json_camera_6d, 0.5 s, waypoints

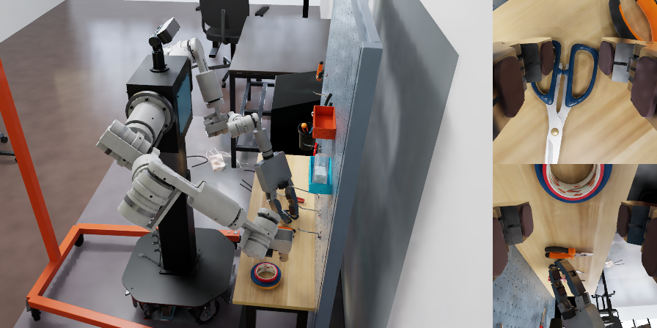R 77 328 1711, 3 41 91, -98 -16 10, 101. L 184 231 2034, 33 91 25, -70 41 -58, 62. Camera 1359, 0 -83 -56
{"right": {"position": [0.077, 0.328, 1.711], "rotation": [-0.193, 0.896, -0.399, -0.981, -0.165, 0.104], "gripper": 0.101}, "left": {"position": [0.184, 0.231, 2.034], "rotation": [0.635, -0.017, -0.772, -0.700, 0.411, -0.584], "gripper": 0.062}}

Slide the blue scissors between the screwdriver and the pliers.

{"right": {"position": [0.076, 0.330, 1.712], "rotation": [-0.191, 0.897, -0.399, -0.981, -0.164, 0.102], "gripper": 0.101}, "left": {"position": [0.181, 0.229, 2.038], "rotation": [0.620, -0.009, -0.785, -0.716, 0.404, -0.570], "gripper": 0.061}}
